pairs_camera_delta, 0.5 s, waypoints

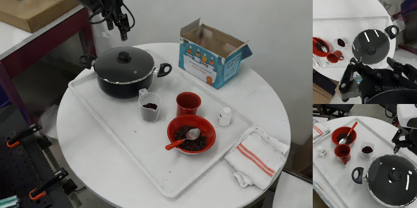R -139 -249 877, 3 65 76, -62 -58 53, 84. Camera 711, 2 -70 -72

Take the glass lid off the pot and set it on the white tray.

position x=+10 y=-8 z=+15 rotation rx=-0.4 ry=+0.7 rz=-0.1
